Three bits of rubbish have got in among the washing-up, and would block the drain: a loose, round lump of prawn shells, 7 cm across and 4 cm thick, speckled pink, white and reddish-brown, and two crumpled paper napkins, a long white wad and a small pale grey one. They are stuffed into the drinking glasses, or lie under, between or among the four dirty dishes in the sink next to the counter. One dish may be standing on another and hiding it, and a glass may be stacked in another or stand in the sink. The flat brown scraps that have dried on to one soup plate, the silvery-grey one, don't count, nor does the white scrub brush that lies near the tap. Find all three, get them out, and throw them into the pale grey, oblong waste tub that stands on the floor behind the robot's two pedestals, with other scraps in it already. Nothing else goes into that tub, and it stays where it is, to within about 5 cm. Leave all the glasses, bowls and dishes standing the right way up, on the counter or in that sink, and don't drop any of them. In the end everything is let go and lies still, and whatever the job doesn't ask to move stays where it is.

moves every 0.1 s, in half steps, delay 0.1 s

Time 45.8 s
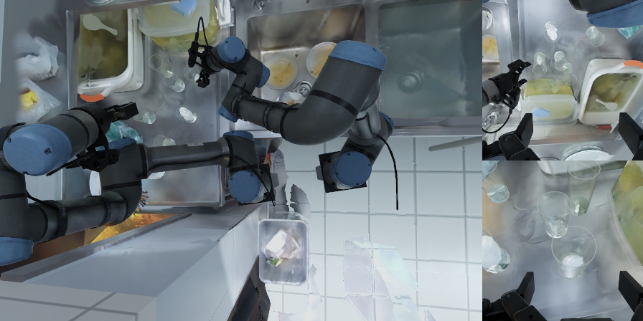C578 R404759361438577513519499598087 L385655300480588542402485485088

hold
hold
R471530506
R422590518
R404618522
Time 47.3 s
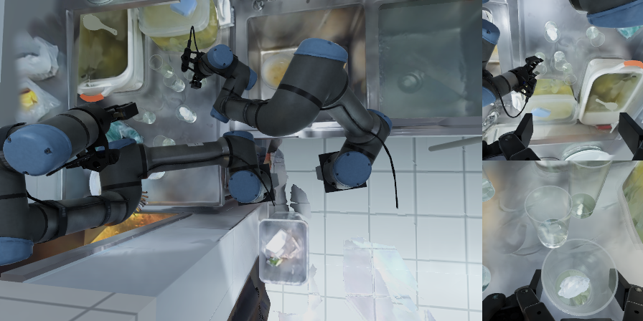C578 R391775364438577513519499598068 L385655300480588542402485485088

R500500500500500500460
R500498500500500500460
R500460500500500502460
R500420500
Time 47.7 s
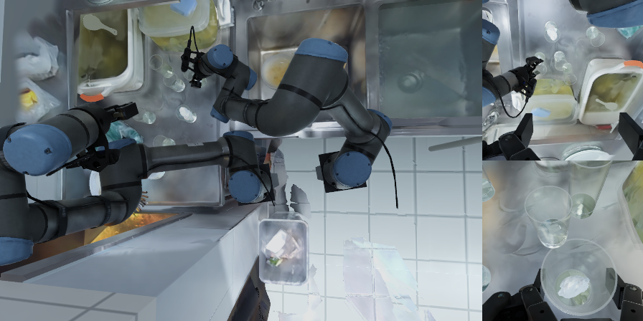C578 R391774364438577513519499598065 L385655300480588542402485485088

R517392479503500495490
R537396460506500489490
R555412433511498482490
R562424426515498480490
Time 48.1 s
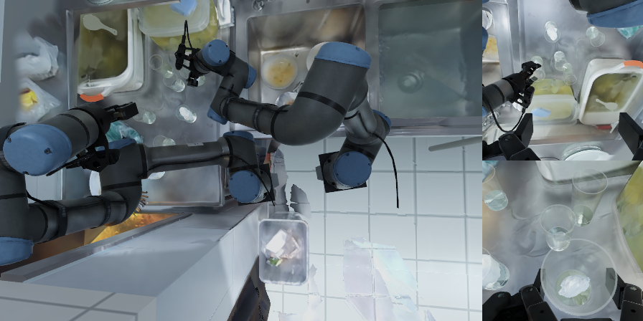C578 R396757359441579515519496598065 L385655300480588542402485485088

R565432418517496477490
R565432420519496477490
R565434418519496479490
R565432418521496481490
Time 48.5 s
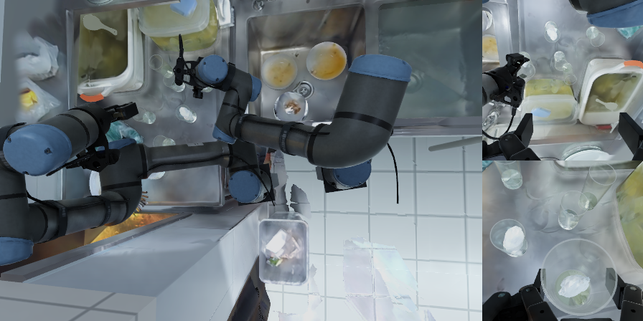C578 R408744344453585523516483597065 L385655300480588542402485485088

R565432418522494483490
R565432418522494483490
R565434418522492483490
R565434418522492485490
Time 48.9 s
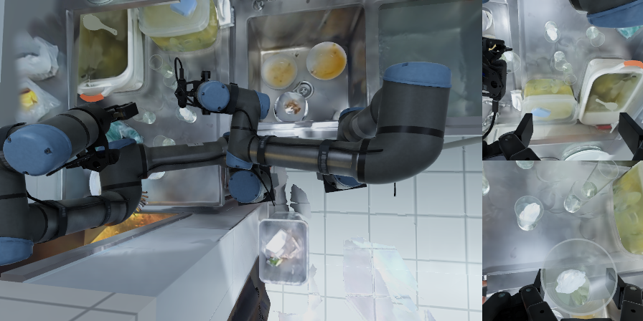C578 R420731329462586533509468594065 L385655300480588542402485485088

R563434418522490487490
R563434418523490489490
R562432416523486489490
R562432416523484491490
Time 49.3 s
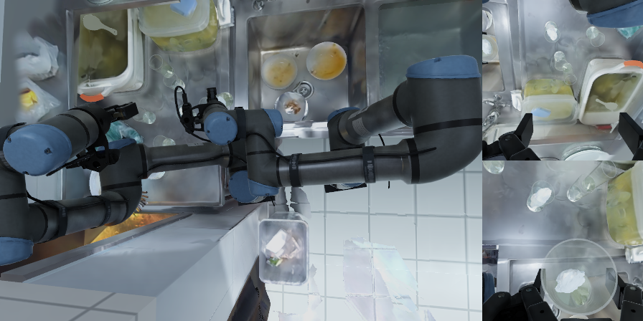C578 R431719314467584543500454589065 L385655300480588542402485485088

R560432416521482493490
R558430417521482495490
R558430417520478497490
R558430417520476497490
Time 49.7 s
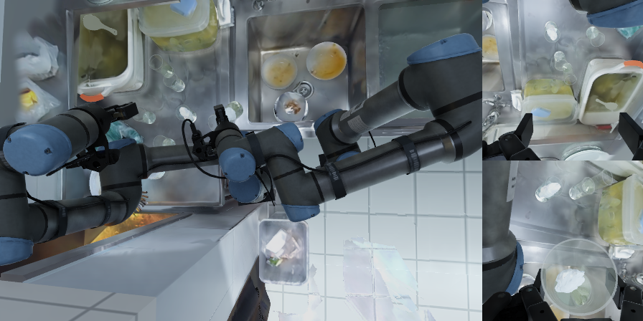C578 R443707298466579551487442581065 L385655300480588542402485485088

R557434419516474500490
R555436419516472500490
R553438421514470500490
R551438424512470498490
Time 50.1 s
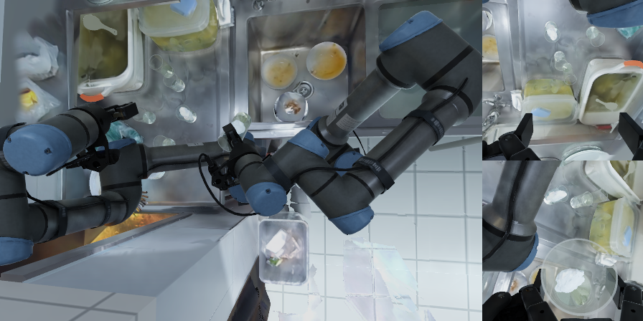C578 R454695283457573553474434570065 L385655300480588542402485485088

R550440426510470499490
R549442424510468499490
R547442424510468501490
R548442426510468501490
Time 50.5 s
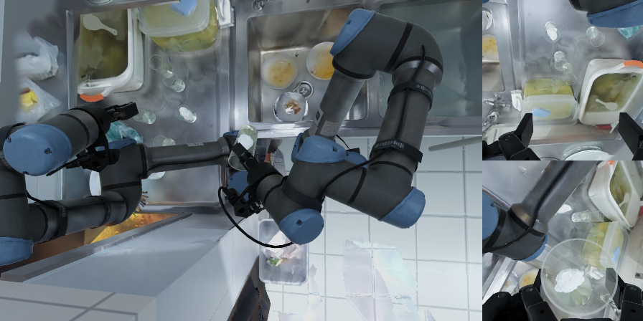C578 R463684269448570549460430559065 L385655300480588542402485485088

R529464453506480501490
R511484480504490499490
hold
hold
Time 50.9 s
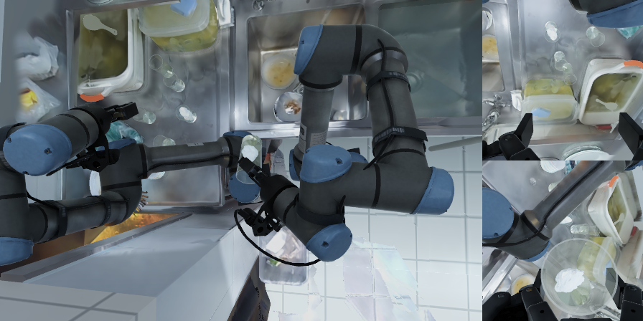C578 R468678262442568545454428551065 L385655300480588542402485485088

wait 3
R501502492
R502508473502500498490
R504518447503498493490
R504530417506496489490
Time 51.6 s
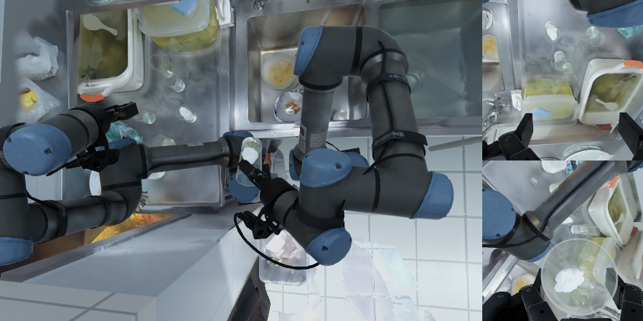C578 R468679259443569545453428550065 L385655300480588542402485485088

R504544392508494485490
R507558370510494482490
R509576355509492478490
R511594341511492476490
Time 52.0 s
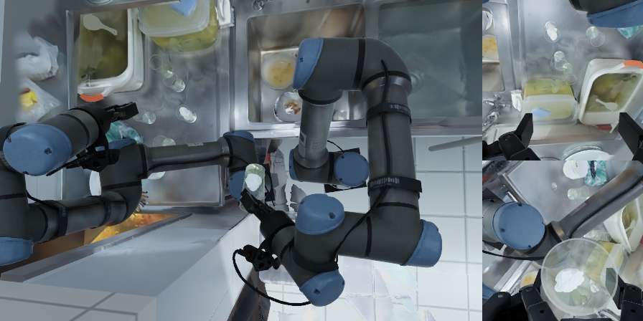C578 R469687238448572546444430545065 L385655300480588542402485485088

R511616331510490474490
R513638326510490472490
R515658330510488470490
R518678336511486468490
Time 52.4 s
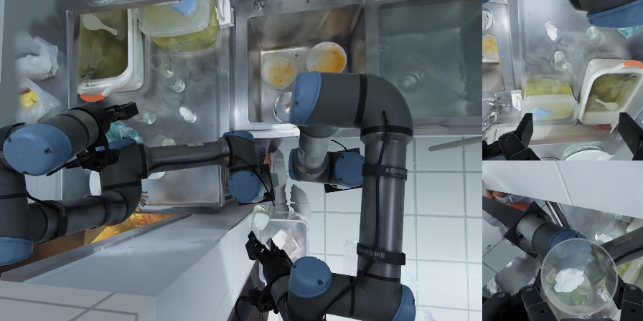C578 R471709207457577548431439537065 L385655300480588542402485485088

R521694345511486468490
R524712359509486468490
R526722377507486467490
R527730399507484467490
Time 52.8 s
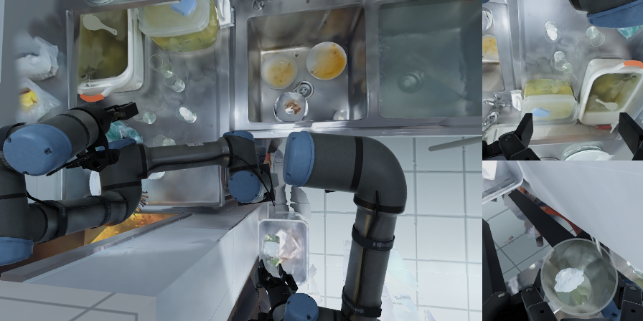C578 R475745178469582549416452527065 L385655300480588542402485485088

R530732419505484467490
R533730438505484469490
R534724459504484469490
R535716477504486469490
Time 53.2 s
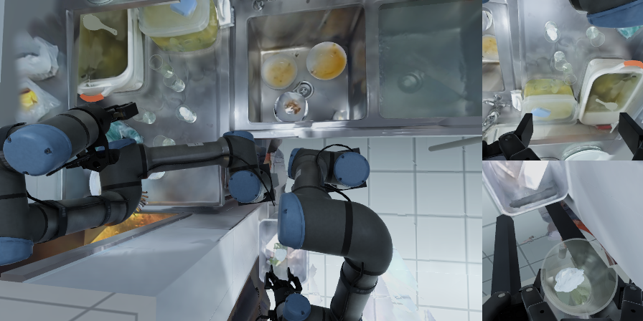C578 R480788163482585549406470517065 L385655300480588542402485485088

R536702495502486471490
R535686507500488474490
R533664517501488478490
R530642522499490480490
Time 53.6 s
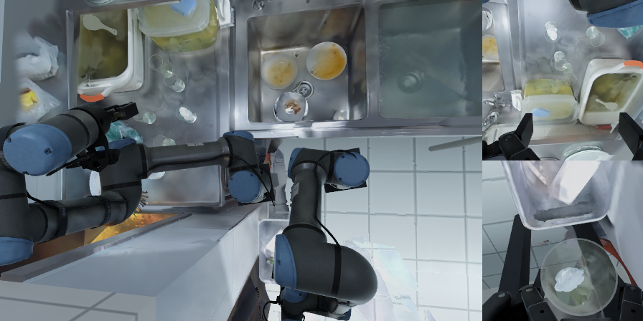C578 R486824161493587548401487508065 L385655300480588542402485485088

R528618526499490482490
R524594525500492486490
R517566522501494490490
R510540515501498494490
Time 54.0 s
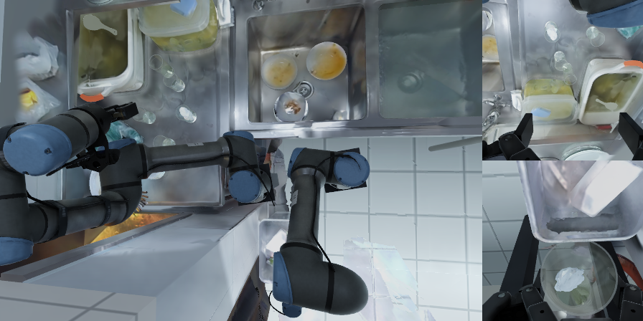C578 R491845165499588547400498502065 L385655300480588542402485485088

R505516507
R503506504
hold
hold
